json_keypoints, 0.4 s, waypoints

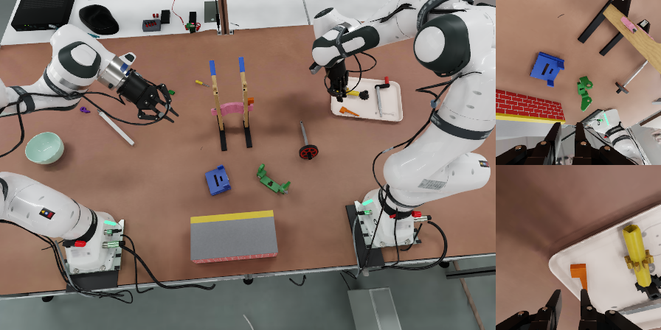R 460 -457 85, -34 -35 -87, 75 -67 -2, 25. L 279 189 291, -30 -65 -69, 68 -66 32, 20. Camera -264 -18 1050, 42 -2 -91, -8 -100 -1
{"right": {"points": [501.0, -414.3, 189.6, 443.0, -441.8, 85.8, 476.7, -471.8, 84.7]}, "left": {"points": [315.2, 267.4, 374.4, 292.6, 175.9, 297.5, 265.5, 201.9, 284.8]}}

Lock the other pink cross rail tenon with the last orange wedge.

{"right": {"points": [485.3, -435.5, 165.8, 432.4, -471.3, 61.8, 469.7, -497.5, 61.7]}, "left": {"points": [315.2, 267.4, 374.5, 292.6, 175.9, 297.6, 265.5, 201.9, 284.9]}}
